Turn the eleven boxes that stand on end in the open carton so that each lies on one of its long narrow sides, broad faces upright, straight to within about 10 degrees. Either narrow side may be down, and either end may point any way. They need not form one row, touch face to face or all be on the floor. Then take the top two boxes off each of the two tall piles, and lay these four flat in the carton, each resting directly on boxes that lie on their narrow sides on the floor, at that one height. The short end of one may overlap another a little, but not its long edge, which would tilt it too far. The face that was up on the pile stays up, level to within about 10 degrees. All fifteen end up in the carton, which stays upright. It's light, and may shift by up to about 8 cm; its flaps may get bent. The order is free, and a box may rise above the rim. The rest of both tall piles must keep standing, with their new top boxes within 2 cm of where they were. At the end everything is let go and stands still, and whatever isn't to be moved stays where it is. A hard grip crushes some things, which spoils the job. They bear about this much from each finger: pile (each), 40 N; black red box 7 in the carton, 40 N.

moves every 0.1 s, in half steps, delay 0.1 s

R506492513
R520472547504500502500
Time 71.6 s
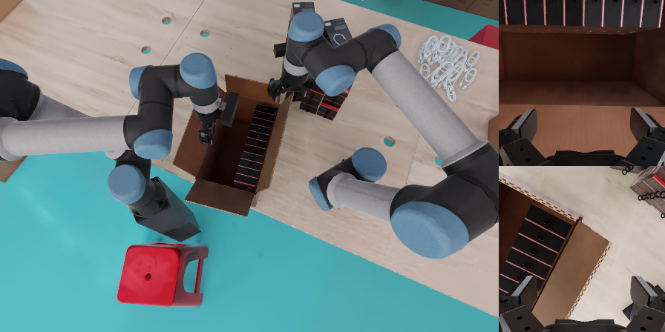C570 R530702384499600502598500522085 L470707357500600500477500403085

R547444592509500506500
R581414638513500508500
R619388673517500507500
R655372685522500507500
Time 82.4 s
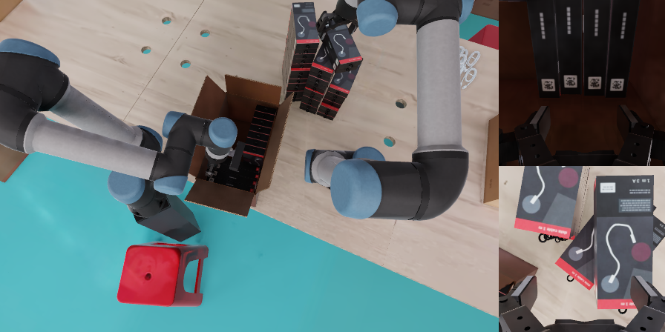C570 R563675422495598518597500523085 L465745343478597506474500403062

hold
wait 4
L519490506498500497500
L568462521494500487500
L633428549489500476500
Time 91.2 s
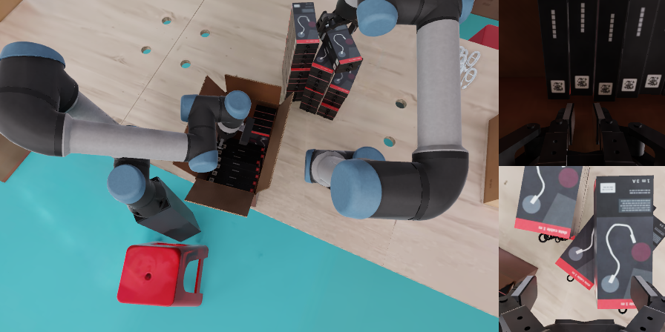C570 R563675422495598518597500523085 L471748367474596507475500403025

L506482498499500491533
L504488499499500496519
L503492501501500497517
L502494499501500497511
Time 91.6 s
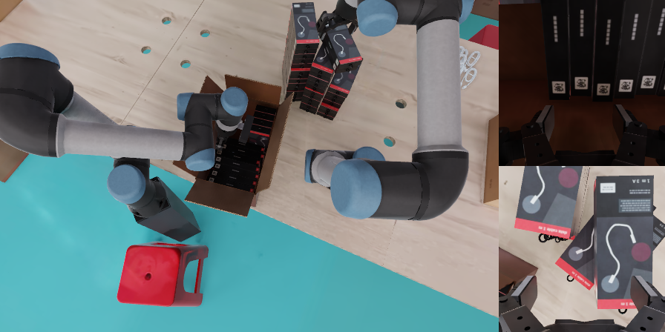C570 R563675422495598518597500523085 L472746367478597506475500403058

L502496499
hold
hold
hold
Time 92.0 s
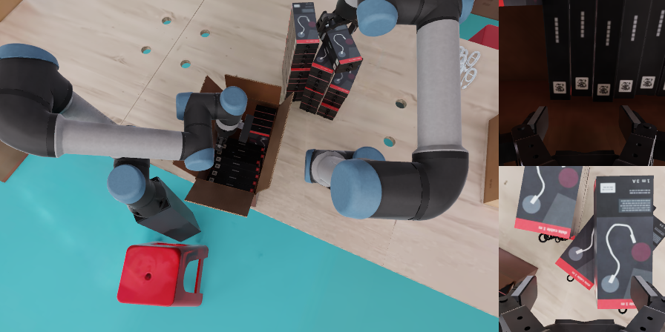C570 R563675422495598518597500523085 L472745367479598506475500403065

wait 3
L517492507499500498500
L569466525495500489500
L632430554491500477500
L688400586489500466500
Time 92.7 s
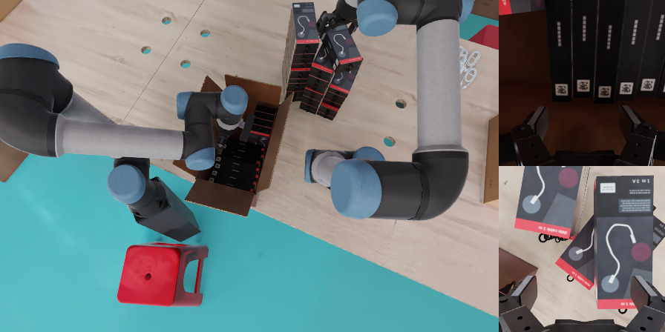C570 R563675422495598518597500523085 L475744368480598505475500403065

L709386606490500461500
L667408591492500467500
L632426579493500473500
L584454554497502482500
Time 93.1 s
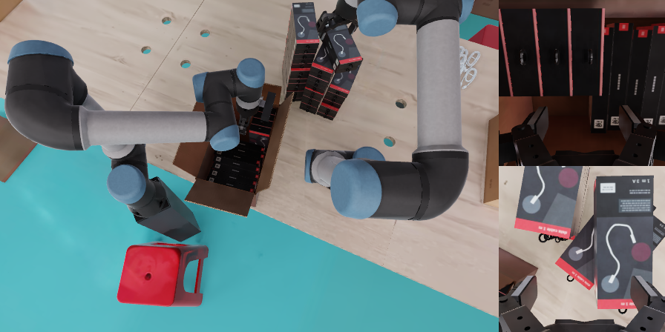C570 R563675422495598518597500523085 L496732378494600501475499403065

L550472534498502490500
L528484519
L515492511
L509496506
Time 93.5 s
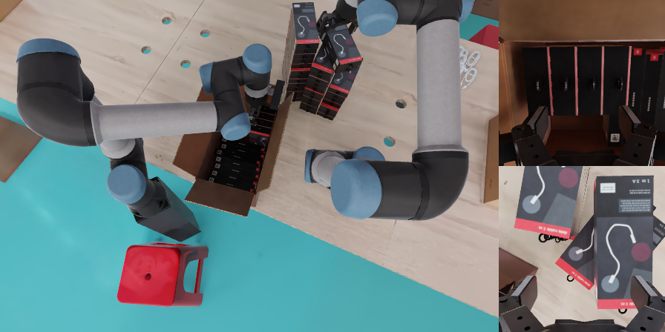C570 R563675422495598518597500523085 L504728382500600500474500403065

L506498505
L505498504
hold
hold
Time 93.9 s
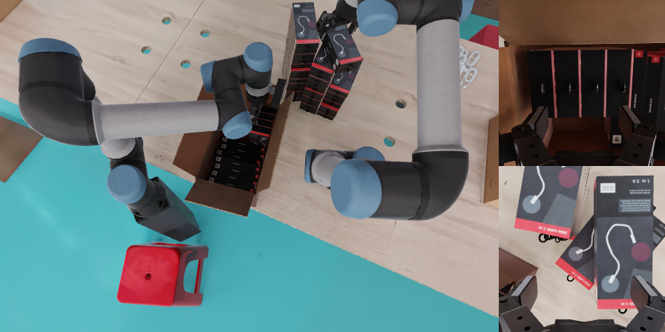C570 R563675422495598518597500523085 L505727383500600500474500403065

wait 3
L497512499
L497524499
L497536499
L497546499
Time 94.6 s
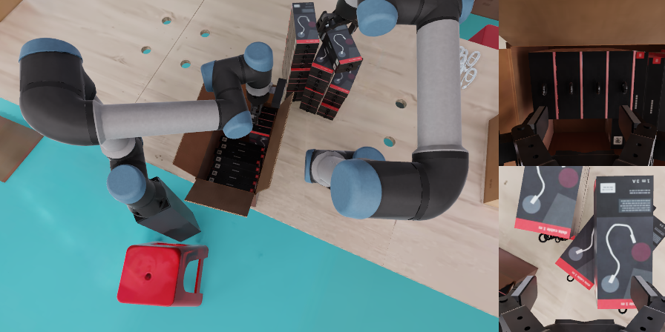C570 R563675422495598518597500523085 L505728383500600500474500404065

L496546498
L494540499
L494534499
L496528498
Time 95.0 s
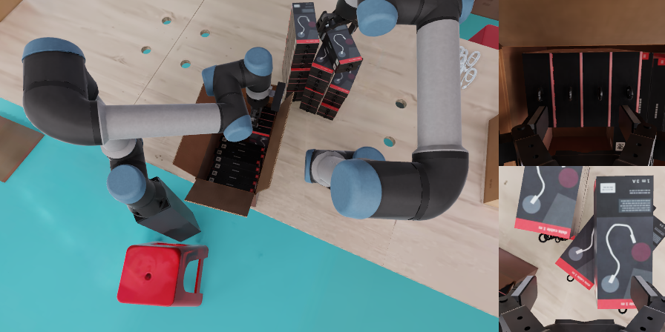C570 R563675422495598518597500523085 L505732383501600500474500404065

L497524499
L497524499
L497522499
L496524498
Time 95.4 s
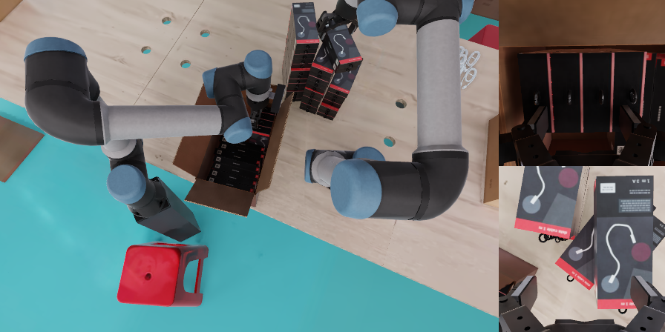C570 R563675422495598518597500523085 L505735383501600500474500404065

L494524499
L484520501
L472516505
L461510507
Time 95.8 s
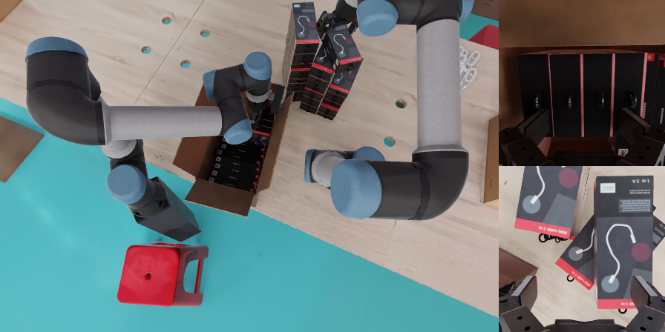C570 R563675422495598518597500523085 L505737383501600500474500403065

L452506509
L449504511
L446502510
L452502509
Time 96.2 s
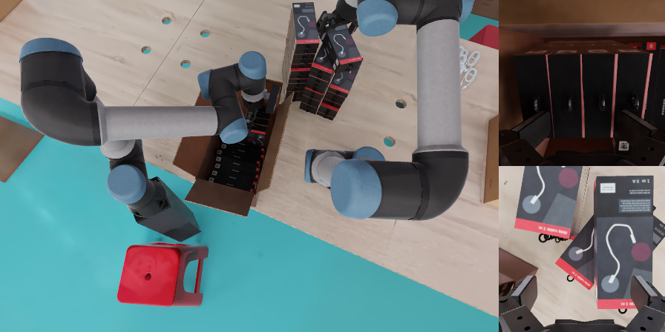C570 R563675422495598518597500523085 L501737385501600500474500403065

L451504510501500504500
L451508510502500506500
L449510511503500508500
L448512512503500508500
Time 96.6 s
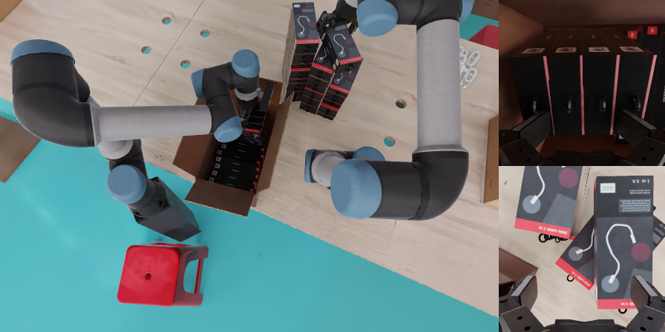C570 R563675422495598518597500523085 L496737386500600500474500403065

L445512511501500509500
L445512511502500510500
L445512511502500510500
L449512511502500510500
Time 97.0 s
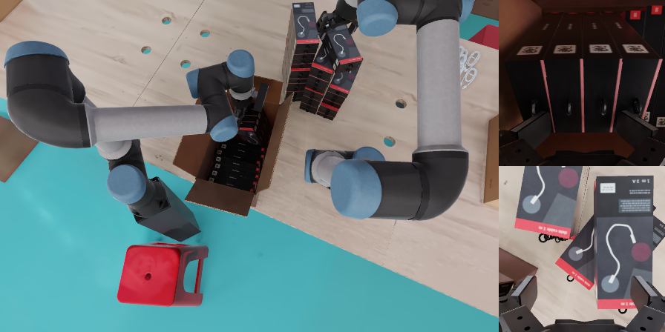C570 R563675422495598518597500523085 L490738387497600501474500403065

L448512512504500512500
L446510510503500515500
L445510511504500517500
L445510511504500519500
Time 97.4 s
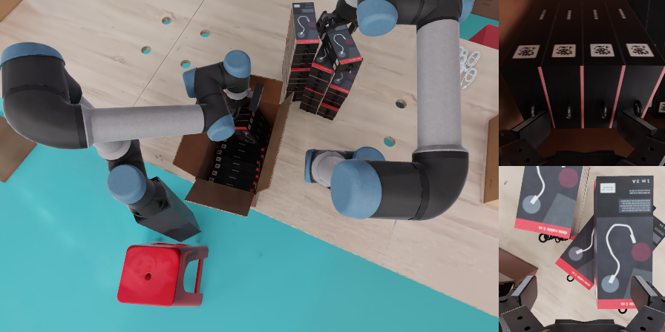C570 R563675422495598518597500523085 L485739389492600502474500403065

L455508509503500515500
L457514508504500517500
L459518507504500517500
L461520507504500517500
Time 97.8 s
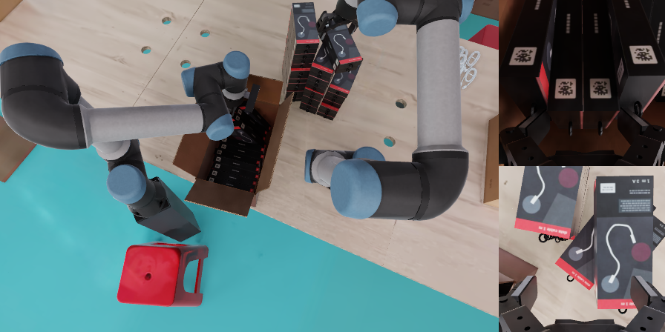C570 R563675422495598518597500523085 L480740390486599504474500403065

L469530504505500514500
L478538503504500512500
L486544500504500512500
L492546498502500510500
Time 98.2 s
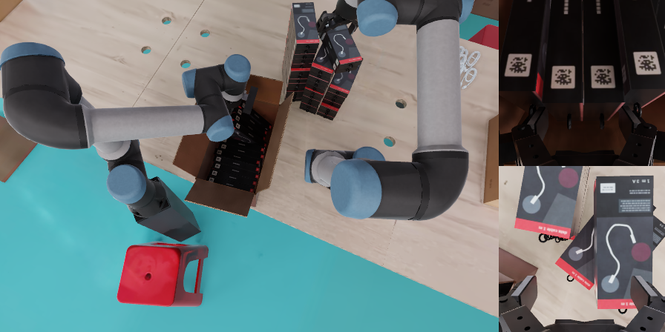C570 R563675422495598518597500523085 L476743391480598505474500403065

L494524499502500506500
L496502498
L496482498
L498468497
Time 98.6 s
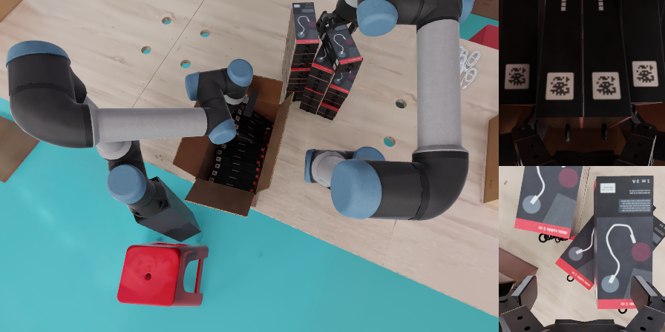C570 R563675422495598518597500523085 L476746391478597506474500403065

L499458498
L502452499499500498500
L502452499
L502458499499500498467
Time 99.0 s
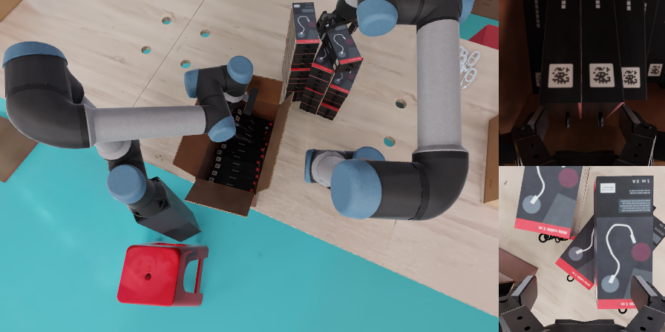C570 R563675422495598518597500523085 L475742391477597506474500403065

L502466499500500500467
L500488500501500502467
L500508500502500503490
L500524500503500505477
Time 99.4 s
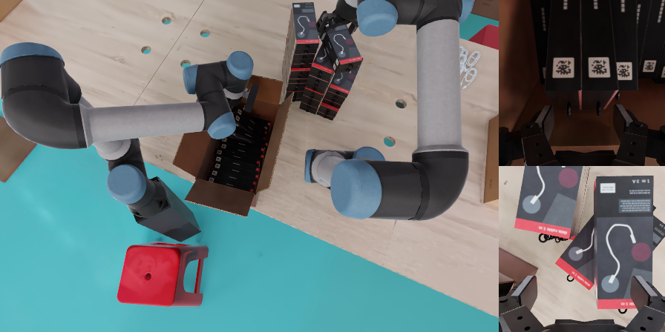C570 R563675422495598518597500523085 L476738391477597506474499403048

L500536500502500506491
L499538498502500506500
L499542498502500506500
L499544498502500506500
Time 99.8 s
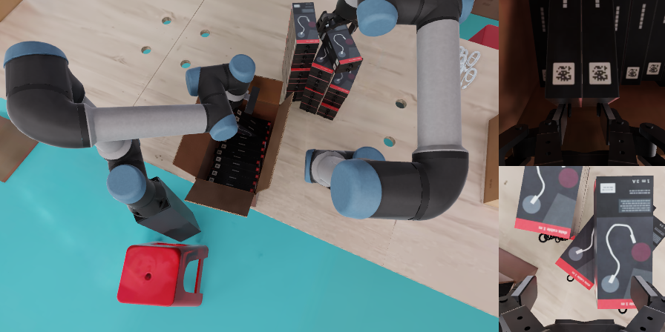C570 R563675422495598518597500523085 L476741391476597506474500403032

L499544498502500506500
L498542497502500506500
L498540497502500506500
L498536497502500506500
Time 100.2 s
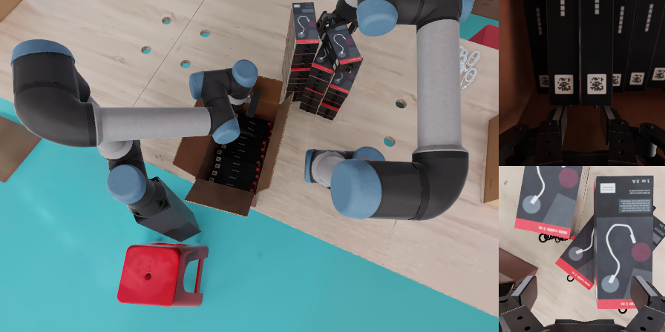C570 R563675422495598518597500523085 L476746391474596507474500403032

L499532498
L500516490500500500540
L502500482499500496540
L503486473499500491540
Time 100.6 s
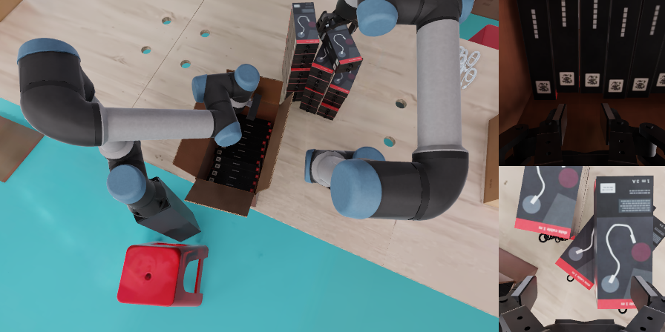C570 R563675422495598518597500523085 L476749391472596507474500403032

L504476468496500488540
L504474471496500488540
L501480477498500490529
L500488486498500494515
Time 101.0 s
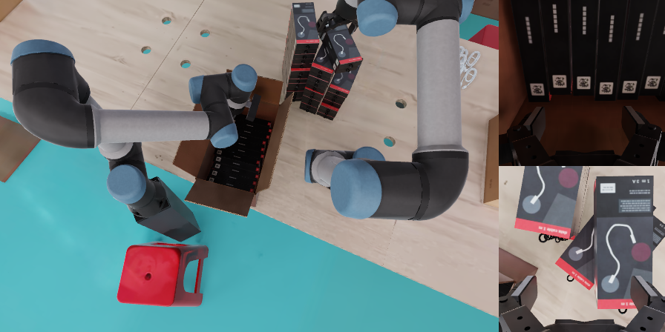C570 R563675422495598518597500523085 L477747388476597506474500403071

L499494491499500496513
L498498494499500498507
L498500497
L498500497
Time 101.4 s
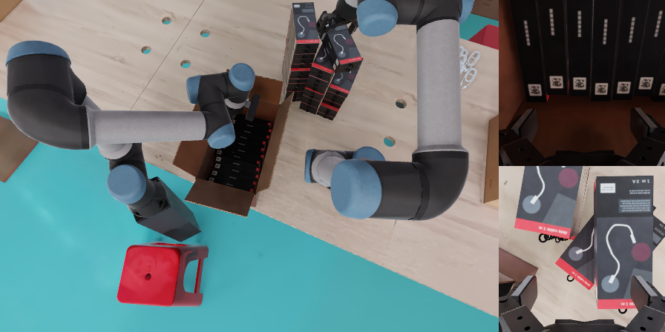C570 R563675422495598518597500523085 L477745387478597506474500403085

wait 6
L501490497
L503462483501500494500
L503420466502500489500
L501370441501500480500
L489322418501498473500
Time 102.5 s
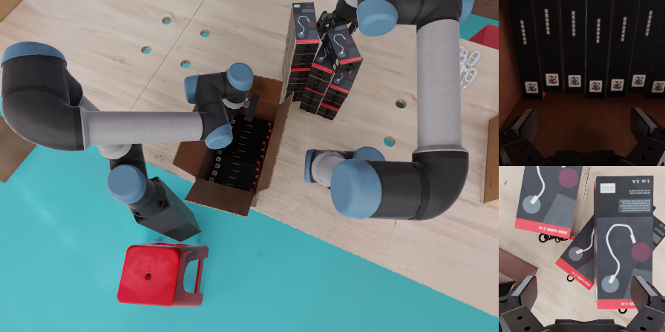C570 R563675422495598518597500523085 L477742385480598506474500403085

L470284397498498465500
L470322414498498472500
L445308402496500469500
L416300395493500466500
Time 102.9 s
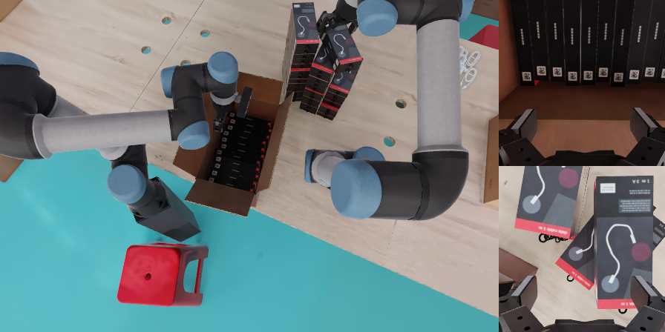C570 R563675422495598518597500523085 L475720374491600505475503403085

L380288383491500462500
L396330406493500469500
L371338409490500468500
L352354415487502467500
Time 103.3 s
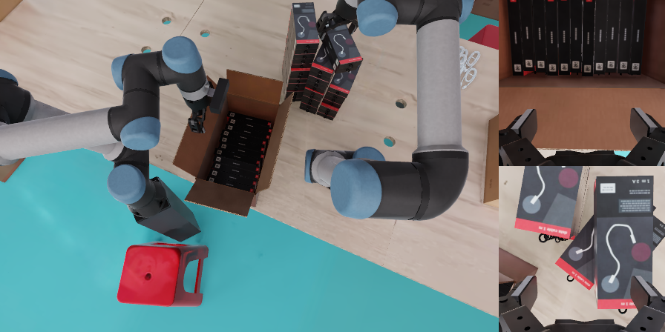C570 R563675422495598518597500523085 L464697361505600502475504403085

L335364420487502467500
L329382429486502469500
L344406443486502473500
L376434462489502481500
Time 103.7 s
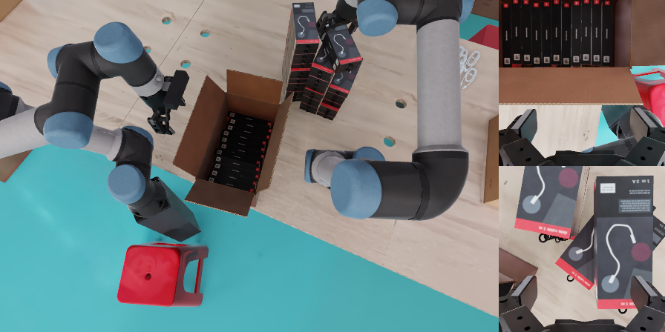C570 R563675422495598518597500523085 L445681352518598497475502403085

L415458476494502487500
L449476486497502492500
L474486494
L488492496
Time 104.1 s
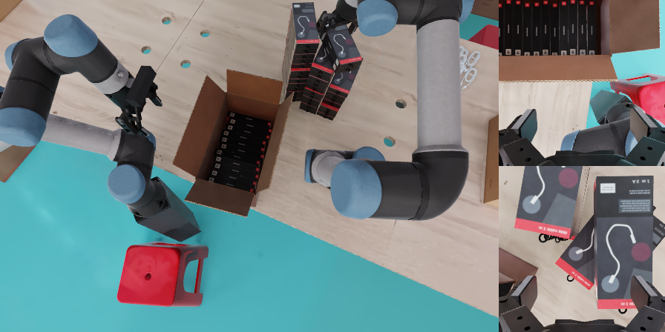C570 R563675422495598518597500523085 L433675348524597494474500403085

L494494499
L498494501
L500494500
L501496502
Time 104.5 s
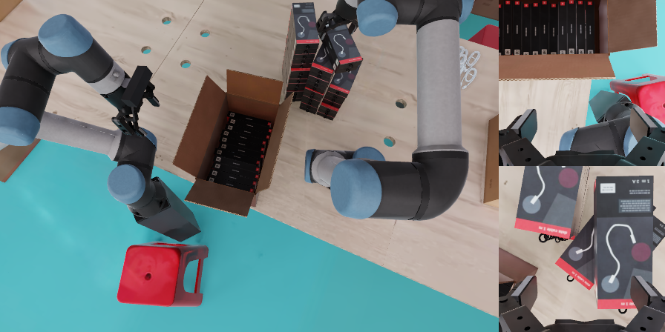C570 R563675422495598518597500523085 L432675348525597494474500404085

hold
hold
hold
hold
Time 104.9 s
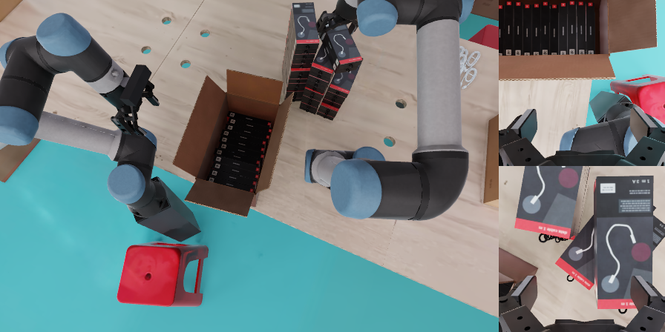C570 R563675422495598518597500523085 L432674348525597494474501403085

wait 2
R522522528503500501500
R565560577508500502500
R588580599513500501500
R579572586511500502500
R559552561508500502500
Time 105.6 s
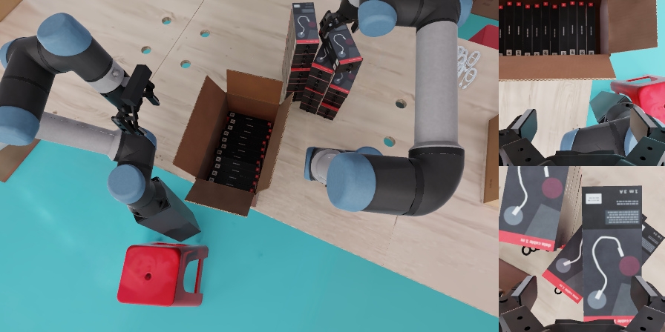C570 R568679428495598521597500523085 L433674348525597494474501403085

R536530534
R519516516
R507508507
R504506502
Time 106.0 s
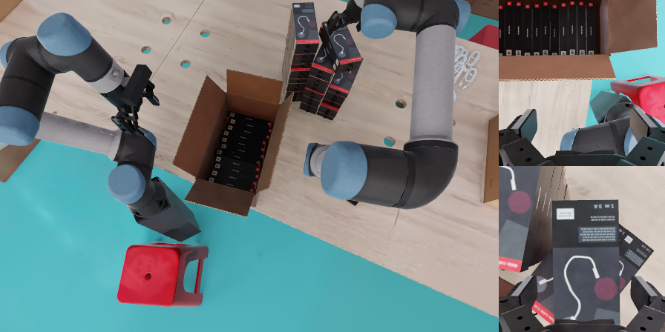C570 R574684434495597523597500523085 L433674348525597494474501404085

R501504502
hold
hold
hold
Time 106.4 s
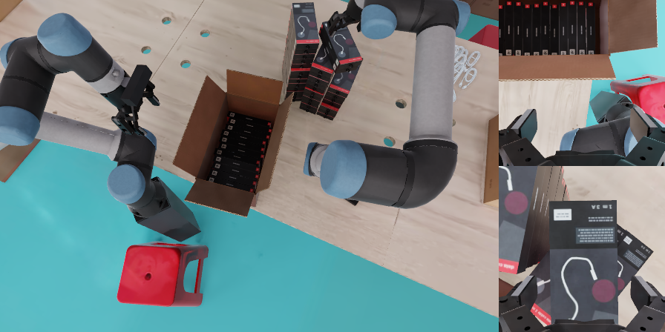C570 R574685434494597523597500523085 L433674348525597494474500404085

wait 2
R499510498
R499522498
R499532498500498500500
R501538497
R501538497
R501536497
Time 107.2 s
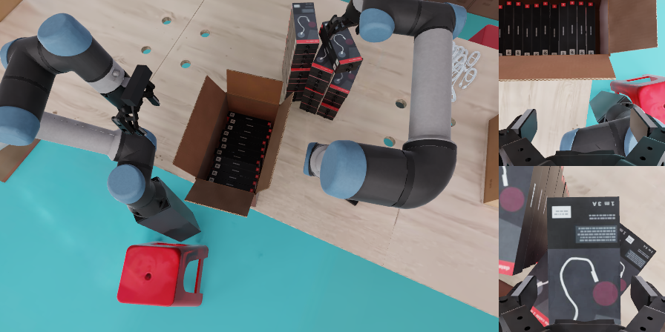C570 R574688434494597523597500523085 L433674348525597494474500404085

R502534499
R502530499
R502528499
R502524499502498499500
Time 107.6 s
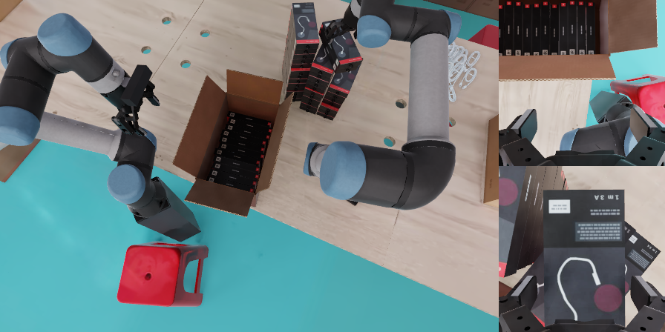C570 R574693434494597523597500524085 L433674348525597494474500404085

R500520500
R500516500
R500510500500498500470
R500506500500498500470
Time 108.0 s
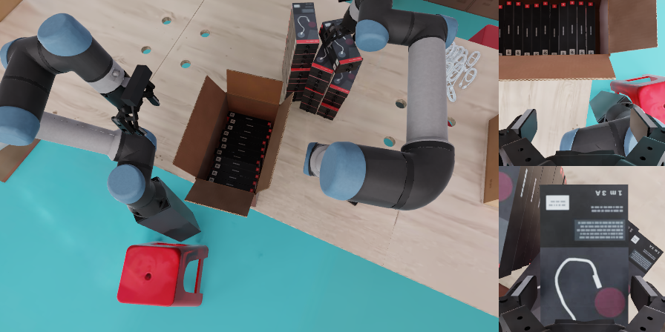C570 R574695434494597523597500524085 L432674348525597494474500404085

R500502500500500500470
hold
R500500500500500500478
R502498499500500500489
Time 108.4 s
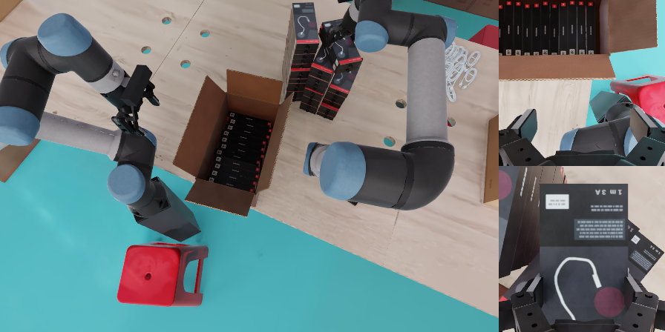C570 R574696434494597523597500524066 L432674348525597494474500404085

R502486499500500500488
R502474499500500500488
R500464500
R500464500
R500470500
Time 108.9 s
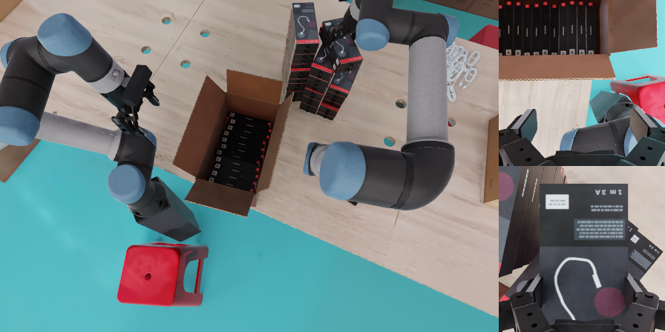C570 R574694434494597523597500524067 L432674348525597494474500404085

R500480500
R501486502
R501490502
R501492502
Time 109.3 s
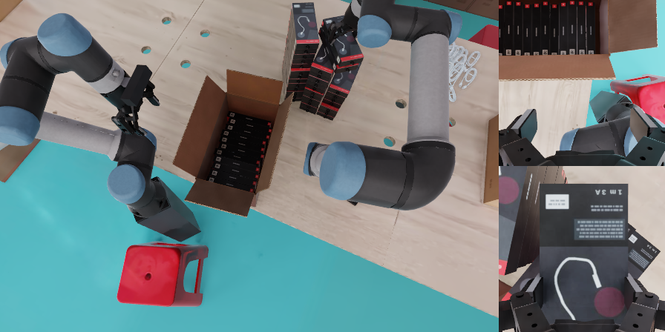C570 R574692434494597523597500524067 L432674348525597494474500404085

R501494502
R501496502
hold
hold
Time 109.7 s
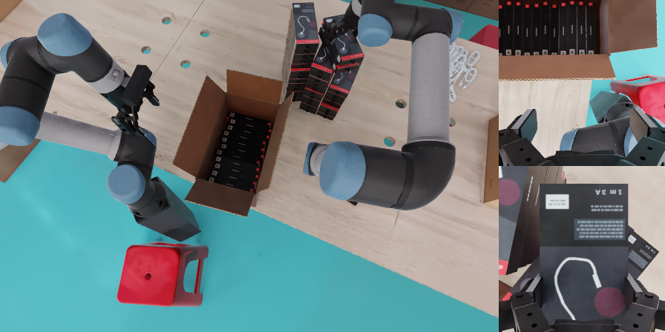C570 R575691434494597523597500524067 L432674348525597494474500404085

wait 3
R499470503
R499400506
R499334503
R499316498
R497352495
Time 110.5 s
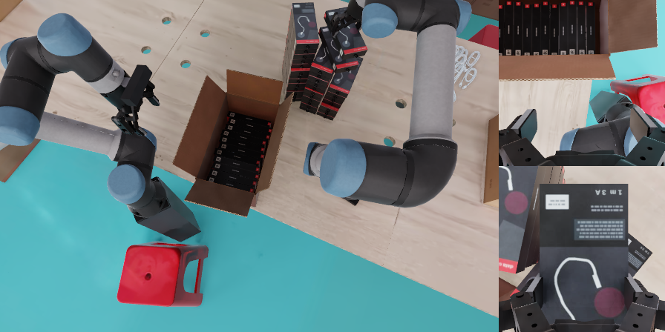C570 R575681435494597523597500524067 L432674348525597494474500404085

R498400494
R498446494
R498474497
R499488498
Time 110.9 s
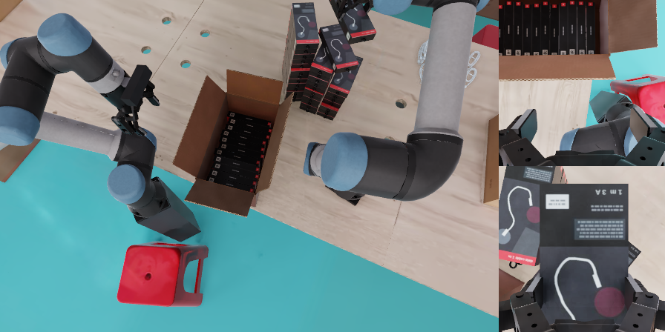C570 R575667434494597523597500524067 L432674348525597494474500404085

R499494498
hold
hold
hold
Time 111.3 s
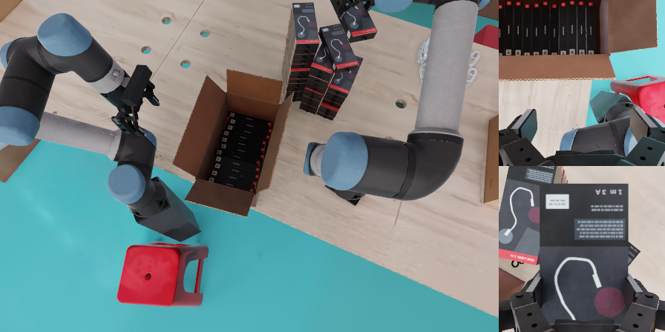C570 R575666434494597523597500524067 L432674348525597494474500404085

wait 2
R497502499
R493504500500494500490
R486506497499488498490
R478508496499478498490
R467510494498470497490
R455514492498460497490
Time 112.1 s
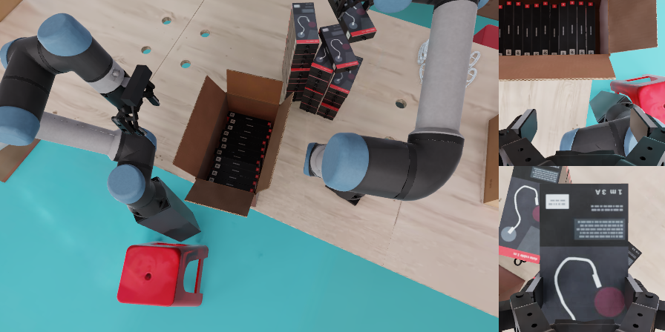C570 R573666434494597523596500528067 L432674348525597494474500404085

R446516489495452496490
R437520486495442496490
R427522482495434496490
R418522476495426496490
